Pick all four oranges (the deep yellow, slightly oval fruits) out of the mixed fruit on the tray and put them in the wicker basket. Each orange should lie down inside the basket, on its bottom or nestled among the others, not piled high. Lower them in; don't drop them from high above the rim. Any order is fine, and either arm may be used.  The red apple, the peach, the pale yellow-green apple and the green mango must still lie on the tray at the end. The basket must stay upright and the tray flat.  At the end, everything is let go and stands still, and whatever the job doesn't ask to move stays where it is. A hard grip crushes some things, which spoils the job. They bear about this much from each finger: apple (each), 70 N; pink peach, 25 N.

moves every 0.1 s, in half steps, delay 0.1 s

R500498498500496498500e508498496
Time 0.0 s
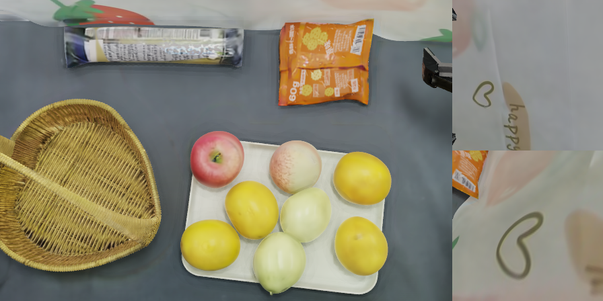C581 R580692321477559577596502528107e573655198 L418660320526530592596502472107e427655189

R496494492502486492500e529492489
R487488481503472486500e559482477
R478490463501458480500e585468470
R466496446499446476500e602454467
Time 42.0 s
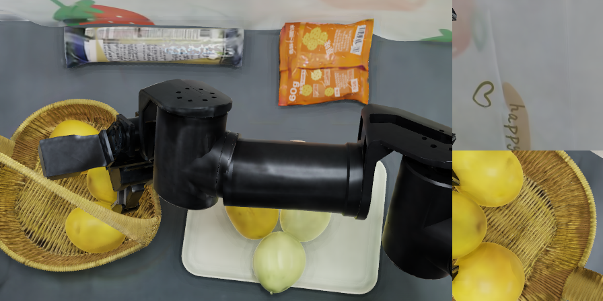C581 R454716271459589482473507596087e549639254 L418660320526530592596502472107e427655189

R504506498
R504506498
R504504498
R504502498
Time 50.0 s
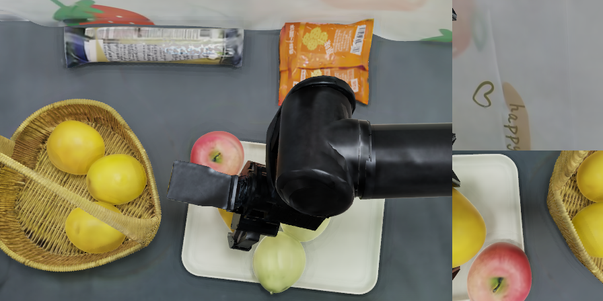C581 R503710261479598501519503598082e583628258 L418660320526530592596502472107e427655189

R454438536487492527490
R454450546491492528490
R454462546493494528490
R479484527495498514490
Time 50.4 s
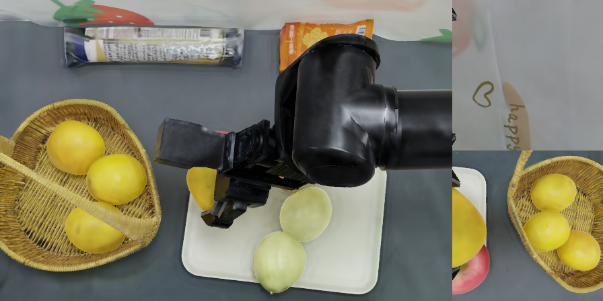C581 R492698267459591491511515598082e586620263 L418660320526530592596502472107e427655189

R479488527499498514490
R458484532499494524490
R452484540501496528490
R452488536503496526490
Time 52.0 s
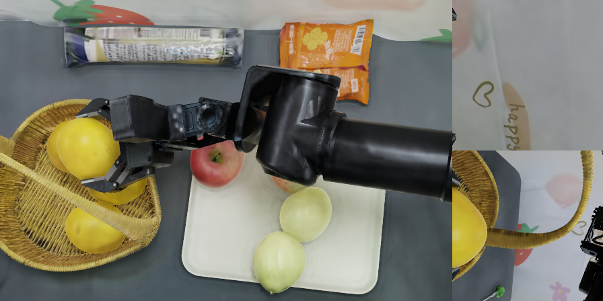C581 R447690277409539488486498599082e572636255 L418660320526530592596502472107e427655189

R483506485500496504490
R483506485502496506490e483516485
R483508483500496506490e483518483
R485504487
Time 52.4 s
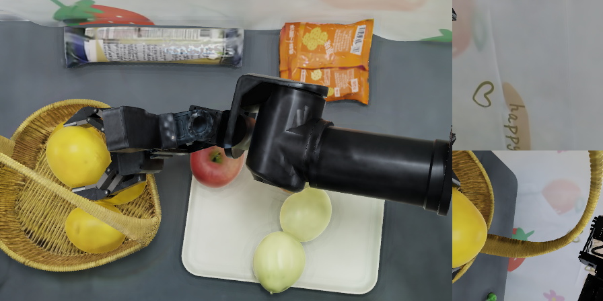C581 R444692274408536485483497598082e568639253 L418660320526530592596502472107e427655189

R484502489500498504490
R486502491
R486504489500498504490
R488504489
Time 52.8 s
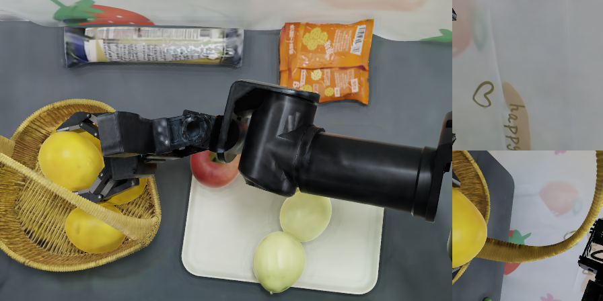C581 R441692273407534484482497598082e565640252 L418660320526530592596502472107e427655189

R492504492
R498502494
R498500494
R498500494
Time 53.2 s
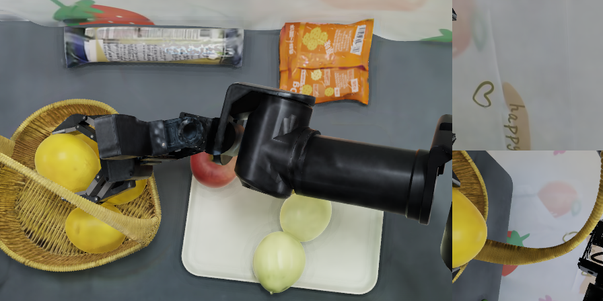C581 R440693272407533484482497598082e564641251 L418660320526530592596502472107e427655189

R500500494
R500500494
hold
hold
hold
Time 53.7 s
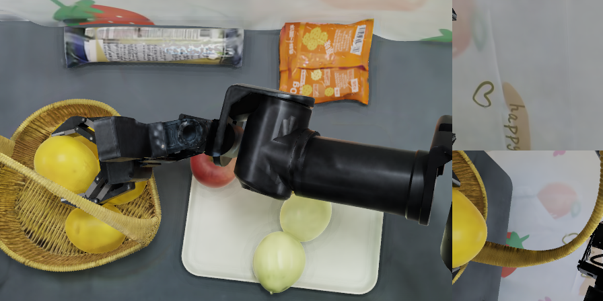C581 R440693272407533483481497598082e563641251 L418660320526530592596502472107e427655189

hold
R484522491502500494490
R469544483505500488490
R461548476505498488490
R467542480502500490490
R475536485502500492490
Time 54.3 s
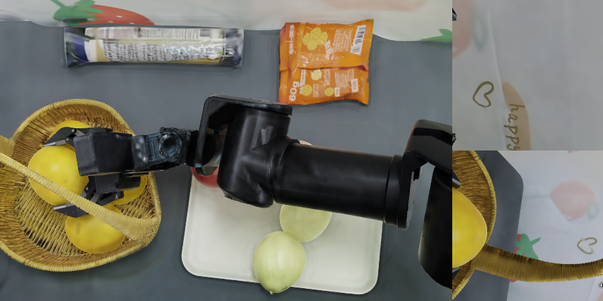C581 R435701269409539485481495598082e558642250 L418660320526530592596502472107e427655189

R484520489
R488514493500500496490
R488518495500500494490
R486518491
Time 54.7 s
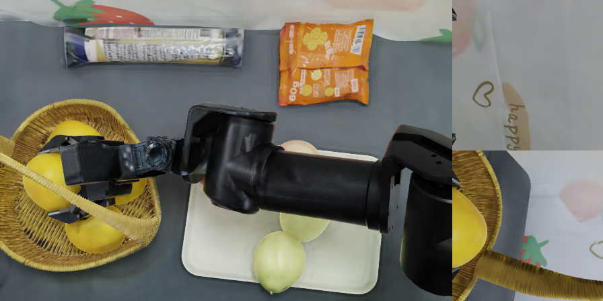C581 R432705267411543485481495598082e553642249 L418660320526530592596502472107e427655189

R488514491502500496490
R490512494
R490512496e487506487
R492512496500500498490
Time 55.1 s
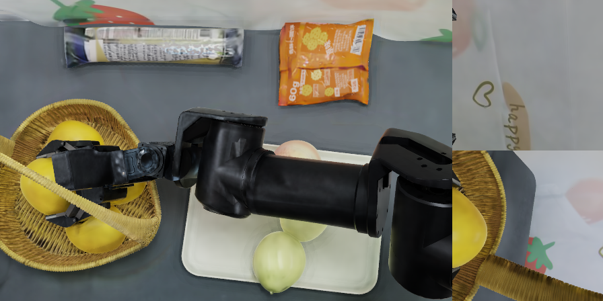C581 R430708266412546486481494598082e550643249 L418660320526530592596502472107e427655189

R492512496498500496490
R496510498500500496519
R500506500500500498519
R502504500500500498517
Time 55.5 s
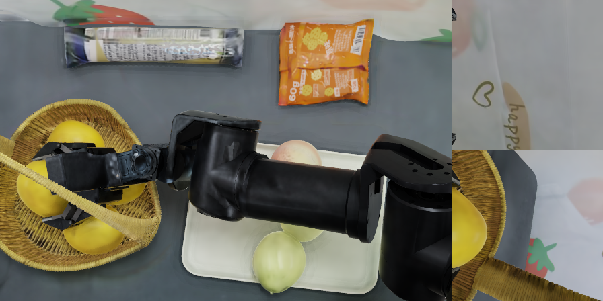C581 R428709266412546486481494598089e548643247 L418660320526530592596502472107e427655189

R504508498500500498505
R504508498
R504508500
R504508500
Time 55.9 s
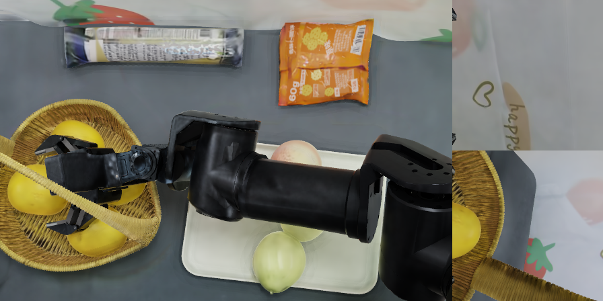C581 R428709265412546486481494598100e548643247 L418660320526530592596502472107e427655189

R504508500
R504506498
R502504498
R502504498
R522472509496500504500
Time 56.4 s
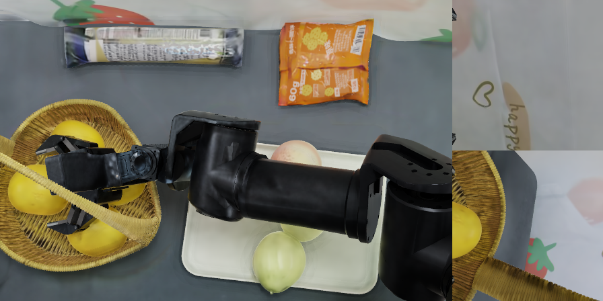C581 R428709266413546486481494598100e549643248 L418660320526530592596502472107e427655189

R539440520493500512500
R550424536495502518500
R548420538495502522500
R552438542495506512500
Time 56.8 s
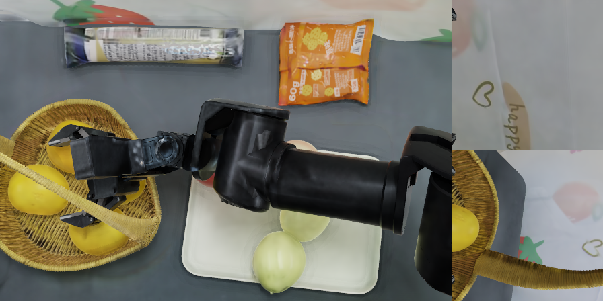C581 R436700268409539483481497598099e559642249 L418660320526530592596502472107e427655189

R554458551494512500500
R530470535498510500500e536496500
R533476532496510496500e534494498
R547480530491512488500
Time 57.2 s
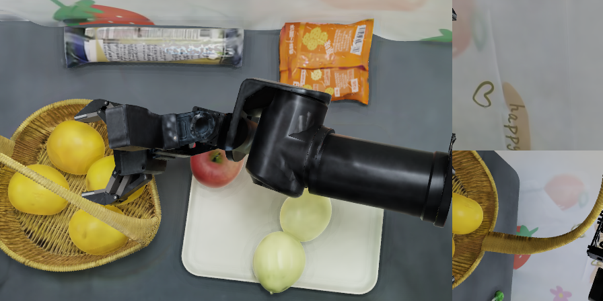C581 R445694275408538487487501599099e570640251 L418660320526530592596502472107e427655189

R562480537491512484500
R563478533491512484500
R565478523493512484500
R565474513495512484500
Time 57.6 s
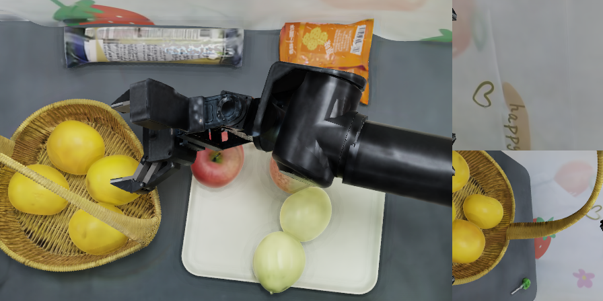C581 R458693280414550491496511599099e580637251 L418660320526530592596502472107e427655189

R566472505497512486500
R566470499501514486500e557486479
R566474493505516484500e555490473
R563474485507516486500
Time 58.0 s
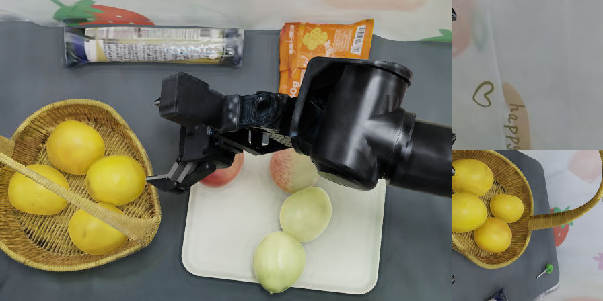C581 R473690280421561498508513599099e590632250 L418660320526530592596502472107e427655189

R535480490504510492500
R528482491504508492500
R535482490507510488500
R537482488507510488500
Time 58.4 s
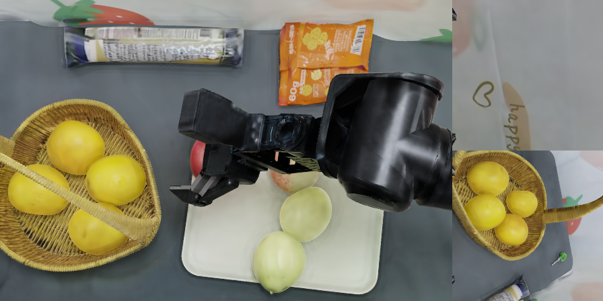C581 R482688277427568507518509598099e597630246 L418660320526530592596502472107e427655189

R516484493504504494500
R512486495504502496500
R516488497504504494500
R516488497504504494500
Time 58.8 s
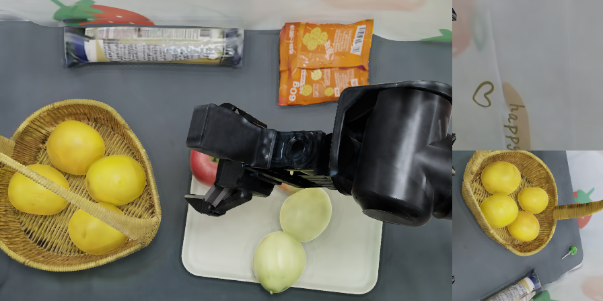C581 R488687275433573511522505597099e600629245 L418660320526530592596502472107e427655189

R510488498504502496500
R508488496502502496500
R508488498502502496500
R508486500504502498500
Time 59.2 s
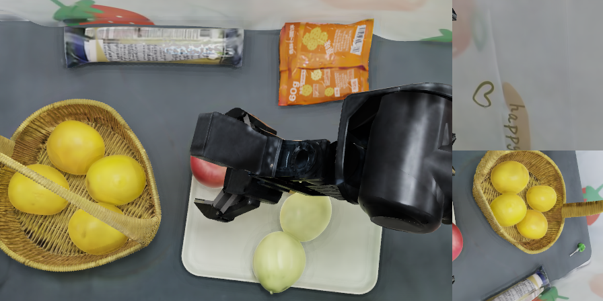C581 R491687273437576514524502597099e601629244 L418660320526530592596502472107e427655189

R510488500504502498500e504504490
R504490500e500506492
R496492500
R496492502
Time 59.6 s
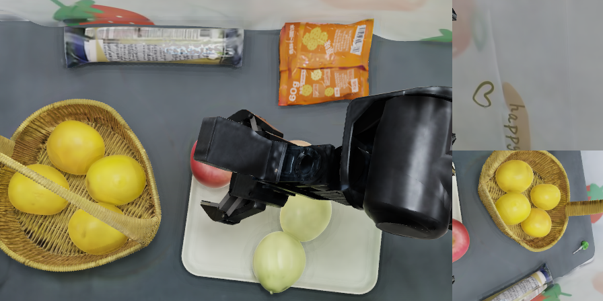C581 R493686273439578515525500597099e602629243 L418660320526530592596502472107e427655189

R496492504
R496492504
R496492504
R496494502
R498496502
hold
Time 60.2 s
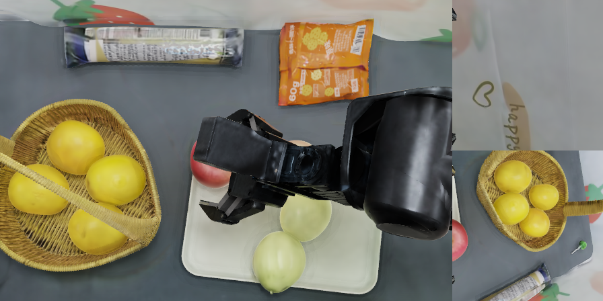C581 R493685273438577516525500597099e602629243 L418660320526530592596502472107e427655189

hold
hold
hold
hold
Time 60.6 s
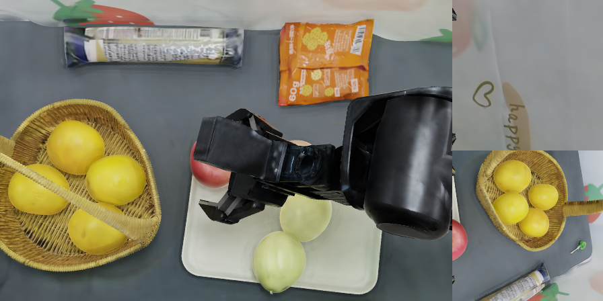C581 R493685273438577516525500597099e602629243 L418660320526530592596502472107e427655189

hold
hold
hold
hold
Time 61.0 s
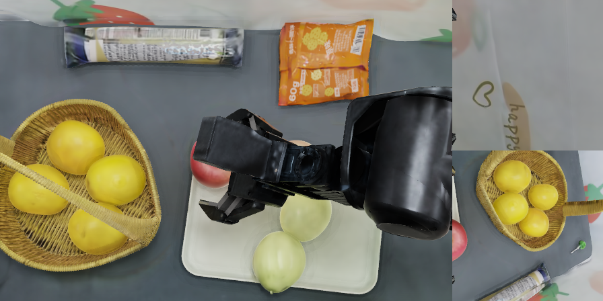C581 R493685273438577516525500597099e602629243 L418660320526530592596502472107e427655189

hold
hold
hold
hold
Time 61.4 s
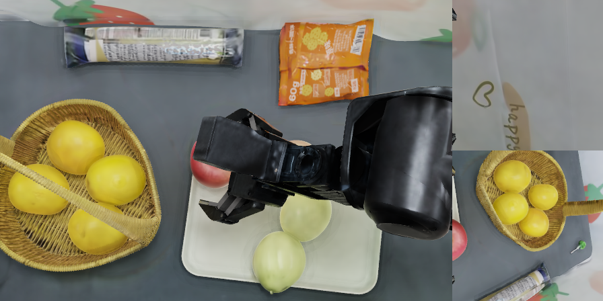C581 R493685273438577516525500597099e602629243 L418660320526530592596502472107e427655189

done
